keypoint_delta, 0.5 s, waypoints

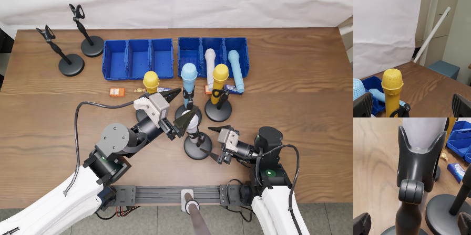R 97 641 124, -87 29 39, 38 -8 92, 74. L 17 450 184, 79 -8 61, 60 -16 -79, 66. Camera 791, -1 95 30, 100 1 0

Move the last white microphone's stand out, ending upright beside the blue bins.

R484519502498500497508515504 L508492494498493498508495493
